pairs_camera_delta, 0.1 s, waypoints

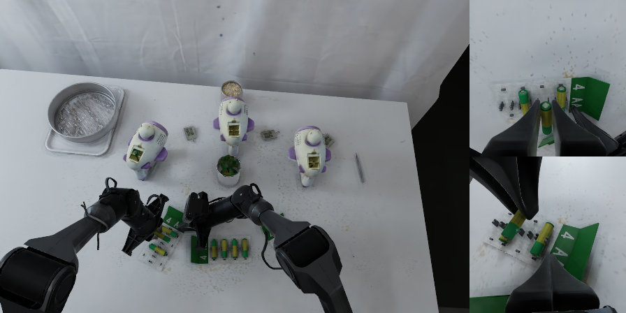R -143 196 1010, -78 39 49, -1 -79 62, 0. L -210 200 967, 14 47 87, 51 -79 35, 13. Camera 1003, 2 -46 -89

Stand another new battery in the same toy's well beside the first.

R: position x=+0 y=+3 z=+4 rotation rx=-0.6 ry=+0.8 rz=-0.5 | L: position x=-7 y=-18 z=-19 rotation rx=+9.9 ry=+2.8 rz=+5.9 grip=-13
